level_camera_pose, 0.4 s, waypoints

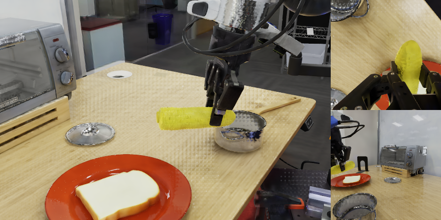R 90 285 619, -18 98 -1, 16 2 -99, 35. Camera 420, 0 40 91, 100 0 0
R523571405482598499516502401035

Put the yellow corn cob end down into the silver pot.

R547568434477597493531500405000
